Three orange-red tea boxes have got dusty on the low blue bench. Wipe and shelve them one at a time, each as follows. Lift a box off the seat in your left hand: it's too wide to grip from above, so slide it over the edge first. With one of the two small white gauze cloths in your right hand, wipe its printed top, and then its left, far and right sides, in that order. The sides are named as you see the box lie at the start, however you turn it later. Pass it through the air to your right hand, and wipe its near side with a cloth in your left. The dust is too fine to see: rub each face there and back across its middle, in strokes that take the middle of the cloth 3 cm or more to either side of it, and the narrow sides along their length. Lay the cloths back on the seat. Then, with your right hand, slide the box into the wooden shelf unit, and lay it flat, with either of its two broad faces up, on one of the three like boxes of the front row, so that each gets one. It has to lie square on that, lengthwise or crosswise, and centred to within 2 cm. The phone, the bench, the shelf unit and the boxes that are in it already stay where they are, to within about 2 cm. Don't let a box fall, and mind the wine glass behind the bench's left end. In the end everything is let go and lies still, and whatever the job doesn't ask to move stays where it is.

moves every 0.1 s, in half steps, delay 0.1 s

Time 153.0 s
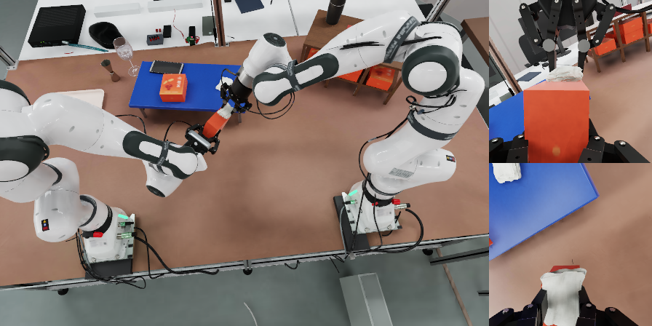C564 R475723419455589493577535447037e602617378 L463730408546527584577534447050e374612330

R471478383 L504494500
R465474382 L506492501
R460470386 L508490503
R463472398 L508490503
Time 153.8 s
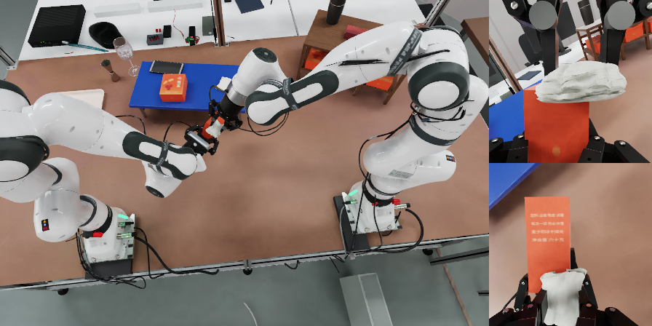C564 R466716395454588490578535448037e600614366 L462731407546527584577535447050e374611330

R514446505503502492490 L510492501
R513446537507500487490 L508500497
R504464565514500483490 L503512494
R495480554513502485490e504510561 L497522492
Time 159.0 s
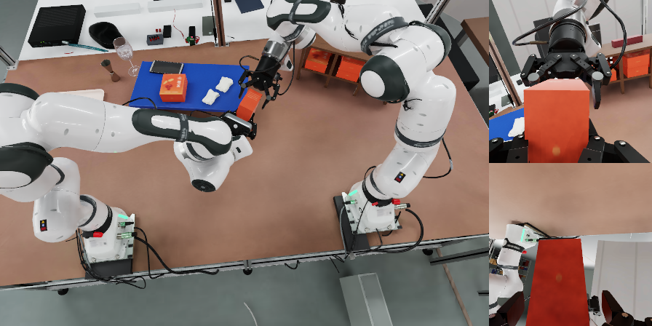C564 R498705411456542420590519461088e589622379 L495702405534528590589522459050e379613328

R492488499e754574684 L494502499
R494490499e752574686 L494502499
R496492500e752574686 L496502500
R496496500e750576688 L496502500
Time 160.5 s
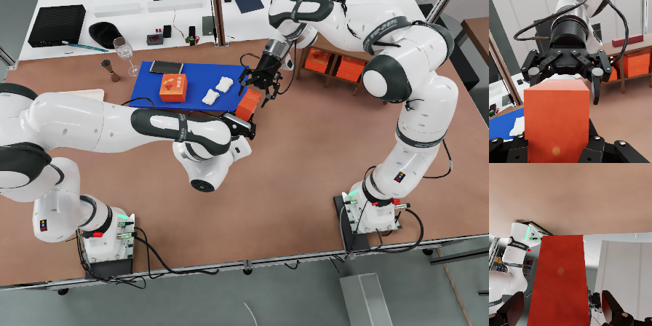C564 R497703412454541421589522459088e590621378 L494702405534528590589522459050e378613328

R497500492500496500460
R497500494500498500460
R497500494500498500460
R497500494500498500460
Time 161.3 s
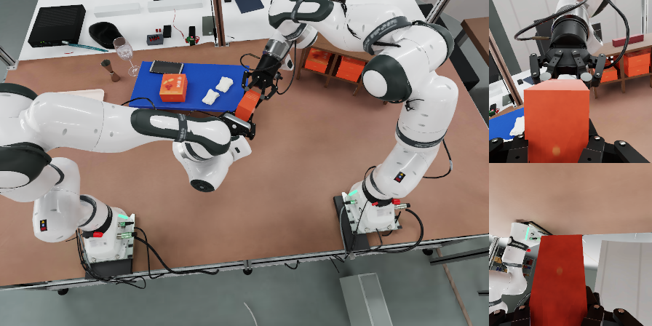C564 R497703412454541421589522459050e590621378 L494702405534529590589522459050e378612328

R497500494
R497500494
R497500494
R497500494
R497500494
R497500494
R497500494
R497500494 L504500498500502500528
R497500494 L504500498500502500528
R497500494 L504500498500502500528
R496500496 L502500500500502500522
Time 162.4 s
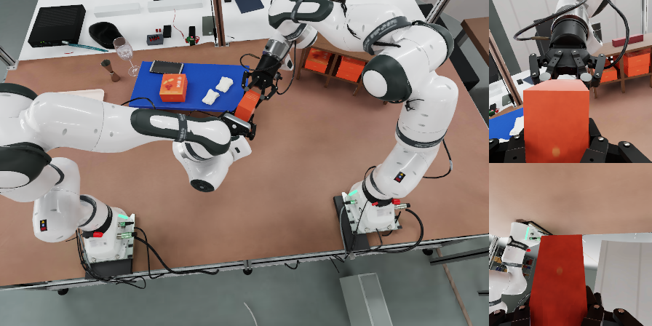C564 R497703411454541421589522460050e590621378 L494702405534529589589522459061e378612328

L500502500500500500510
R503500506 L500502502
R503500508
R503500508
R503500508
R503500508
R503500508
R503500508
R503500508
R503500506
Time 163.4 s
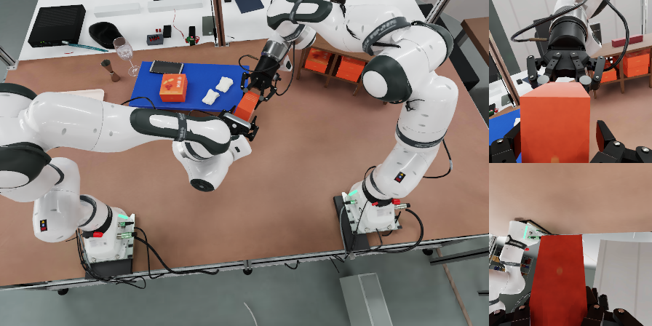C564 R496703410455541421589522461050e590621378 L494702405534529589589521459077e378612328

R501500506 L497498488
R502500504 L492494475
R502502504 L477484448
R504502504498500498490 L459474422500498502500
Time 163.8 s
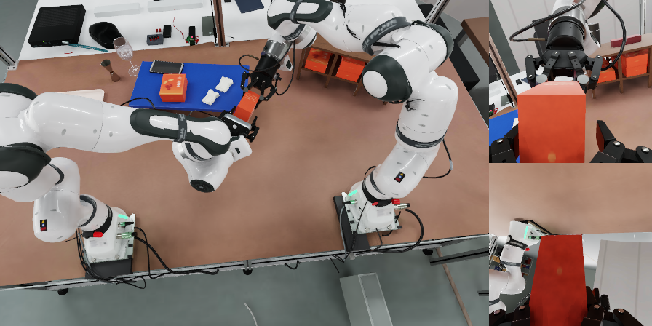C564 R496703410455541421589522460050e589621378 L495702404535529589588521458077e377612327

R511514507489504493490e474512500 L418470432495486514500
R517526510479508486490e463518505 L384468449490476525500
R528544521466518479490 L350472494480464540500
R537554538456528474490 L326478530473456550500
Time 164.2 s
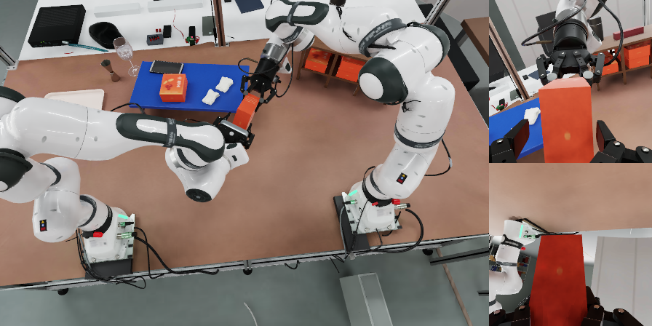C564 R496705408456538419590517460050e587622378 L488699396528534590588528462077e372611325

R556564545450530471490 L310490561463454555500
R578572545449530469490e453544534 L291500585454450558500
R500500500500500500490 L500500500500500500500
R500500500500500500490 L500500500
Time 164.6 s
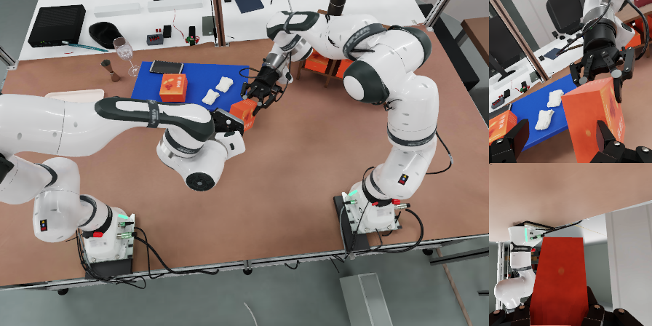C564 R496713410450526417585496448050e581627382 L478697399513546588586538467077e365609324

R480478494506498503490 L517498486501504494500
R497480508 L507498489
R512484527498510498490 L502498496
R513484529498510498490e535486515
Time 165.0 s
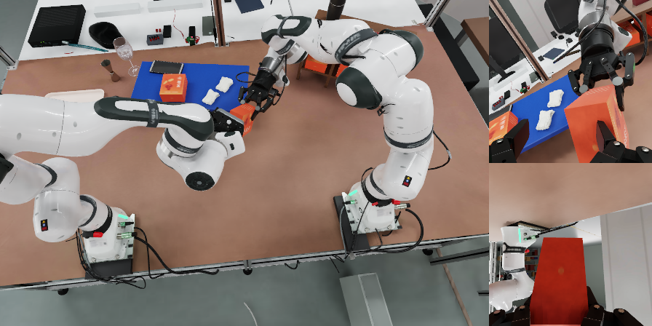C564 R493714406454527415588498452050e577629380 L479696398515546588585539465077e365609324

R513484529498510498490e535486515
R513484529498510498490
R516482526500510498490
R513486515502506498490
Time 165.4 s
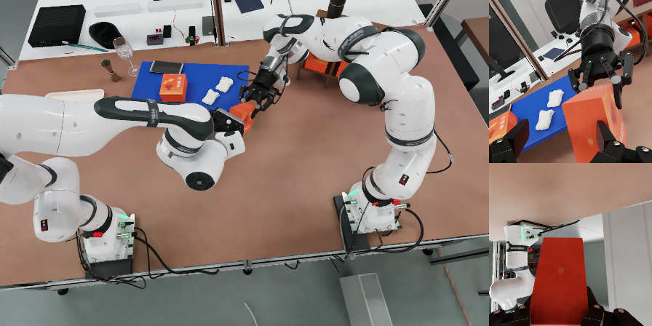C564 R494713408452525416586497450050e579628382 L479696398515546588586538466077e365609324

R508494505
R506504497
R505510492
R503510494
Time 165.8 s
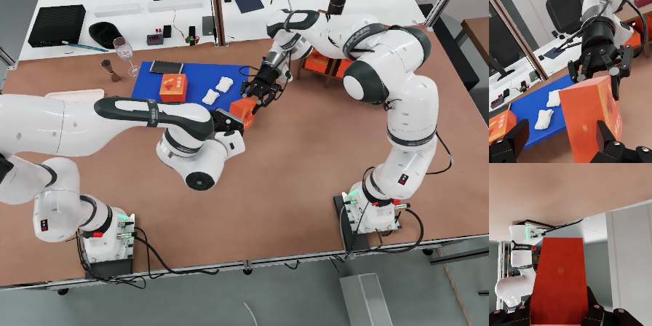C564 R495711410450526417585497448050e581627382 L479696398515546588587537466077e365609324

R502508496
hold
hold
hold
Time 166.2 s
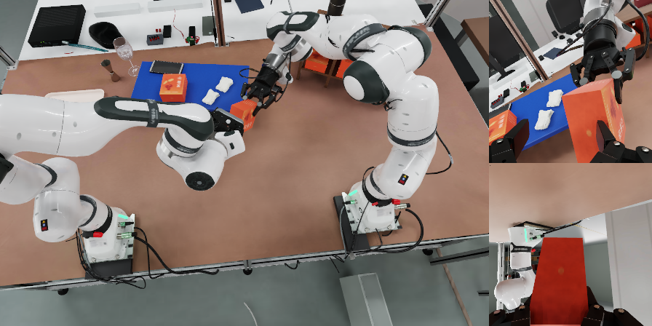C564 R495712409450527417585496448050e581627382 L479696398515546588587537466077e365609324

hold
L499496490
L498492482
L474486474495496508500
L451478469489492513500
L401482489473484528500
L358484511460480539500
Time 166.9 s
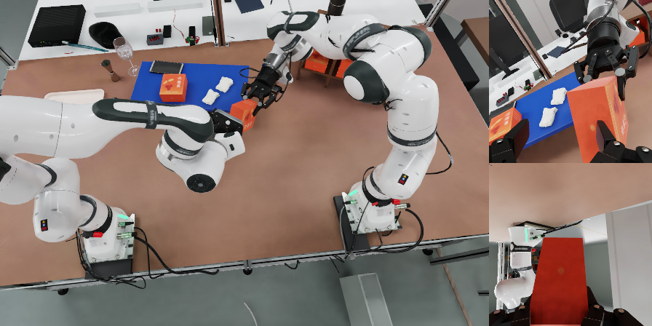C564 R495712409450527417585497448050e581627382 L476695397510547588586540469077e363609323

L343502550446480541500
L342520582436480540500
L365550610431484532500
L394568627428486523500
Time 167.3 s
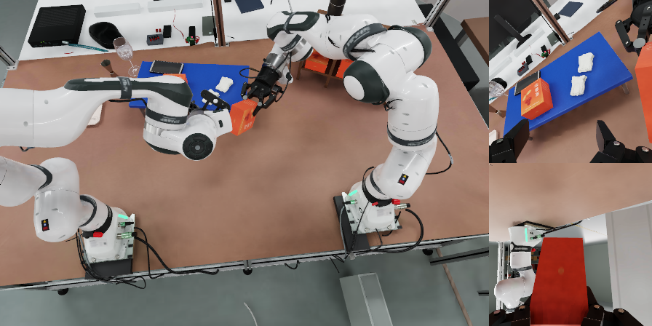C564 R495712409450527417585497448050e581627382 L454695405488566574581550469077e356609323

L429582636429492511500
L453588644429494505500
L484596647432498496500
L510600648435498488500
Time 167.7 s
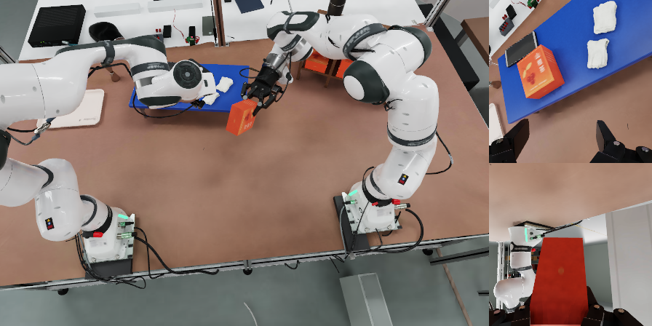C564 R495712409450527417585497448050e581627382 L437706425478587544580542457077e360610330

L559608642442500479500
L596612637446502471500
L617612621457504468500
L620610610465504467500
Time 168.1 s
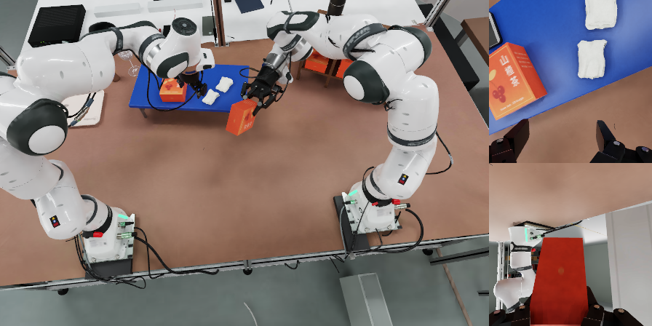C564 R495712409450527417585497448050e581627382 L441721444488598514585517450077e378616344

L595600579476504474500
L567586552484504480500
L543572530491504485500
L531560517495504487500
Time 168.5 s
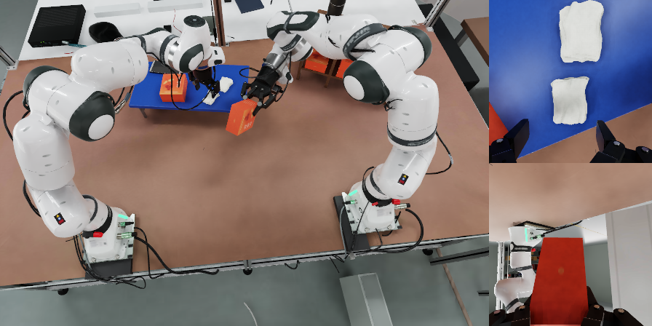C564 R495712409450527417585497448050e581627382 L452738454497600501585503448077e392628358

L523548512499504488500
L517540510499502490500
L513526509499502490500
L511514507499502490500
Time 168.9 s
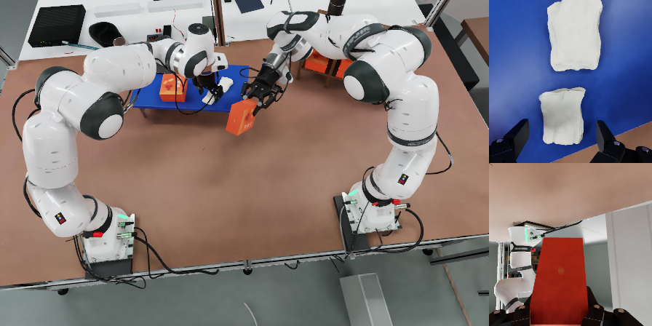C564 R495712409450527417585497448050e581627382 L454745455498600501585502448077e395631361

L511506507499502490500
L511502507497502490500
L509502507497502490500
L509502507497502490500
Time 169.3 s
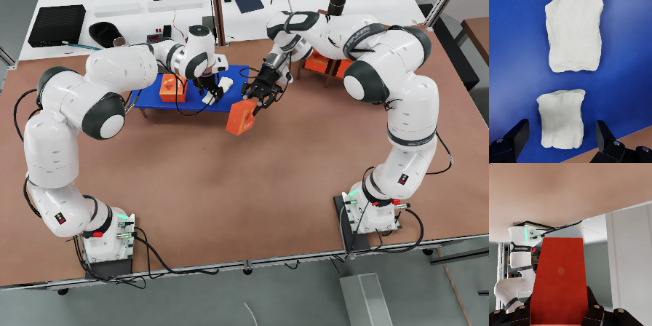C564 R495712409450527417585497448050e581627382 L454747455498600501585502448077e395632362

L507502509499502492500
L505502507
L506502503
L504502500
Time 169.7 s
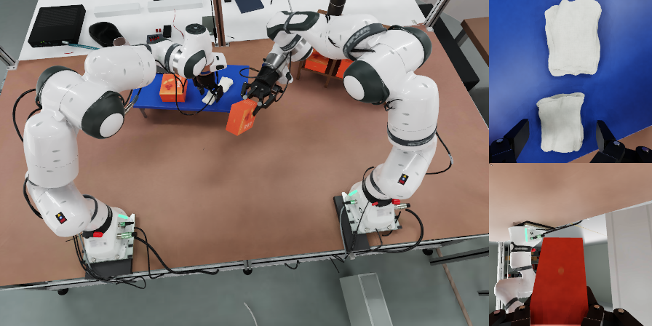C564 R495712409450527417585497448050e581627382 L455747456502600500585498447077e394632362

hold
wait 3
R498502496496502498490e496502500
R499510488484506495490e488508501
R498520480469514491490e476516504
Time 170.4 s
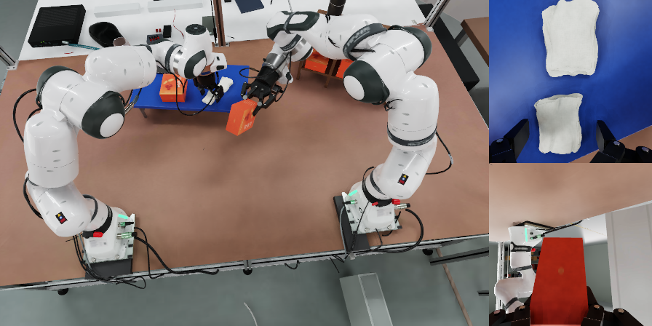C564 R495712409451526417585497448050e581627382 L455747456502600500585498447077e395632363

R496534474449524485490e462526502
R494546475435536482490e446536501
R495556486428542477490e432544494
R500558500426548477490e425550487
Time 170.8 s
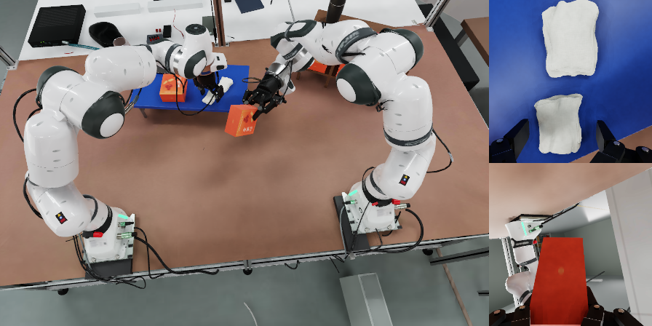C564 R495715406443509418579477443050e577631383 L455747456502600500585498447077e395632363

R506554519428552477490e422552479
R517546536436554480490e423552469
R527536551445554483490e425548461
R537524560455552488490e430546455
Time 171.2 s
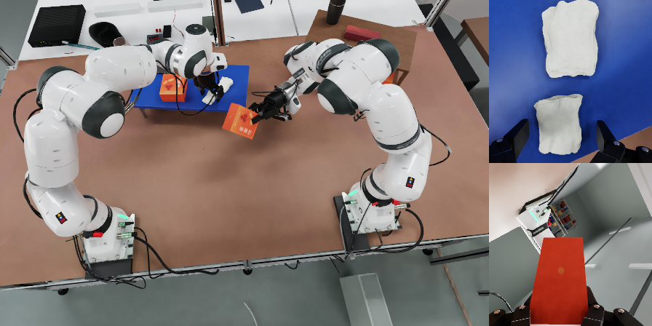C564 R496723408425488435560447440050e566639382 L455747456502600500585498447077e395632363

R542512562467546491490e438542452
R545504556476540494490e446536453
R540498546486532495490e456528456
R529496531492524497490e467518461
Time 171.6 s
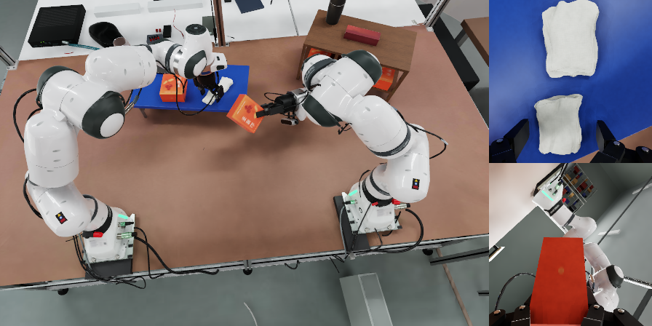C564 R502725417413481455545434440050e558645378 L455747456502600500585498447077e395632363

R518494518498516498490e479510468
R511496509500512498490
R507496507500508498490
R508496505500508498490
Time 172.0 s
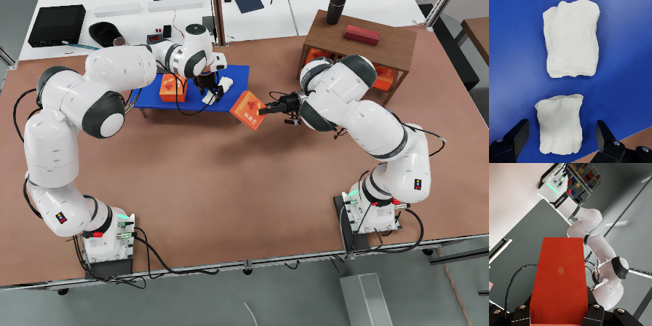C564 R504725419410480460542433439050e556647376 L455747456502600500585498447077e395632363

R508496505500508498490
R508496505500508498490
R506498503500506498490
R504500500
